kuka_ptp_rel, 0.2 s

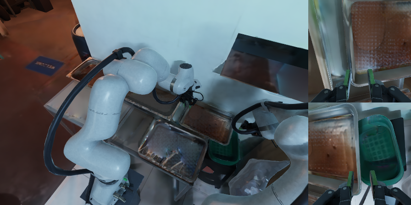R joints -22 34 14 -117 36 153 -37, 609 -304 121, 18 37 -91, -4 -92 -38, 34. L joints 6 39 -21 -108 3 147 -8, 621 78 131, 1 -19 -98, -4 -98 19, 35. Camera -90 -27 1066, 53 28 -80, 46 -89 0

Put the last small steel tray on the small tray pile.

R: PTP_REL {A1 -0.04, A2 -0.02, A3 0.04, A4 -0.08, A5 -0.03, A6 0.05, A7 0.02}
L: PTP_REL {A1 -1.13, A2 0.72, A3 0.87, A4 1.38, A5 -0.49, A6 -0.28, A7 0.08}
L: GRIP(35.2)
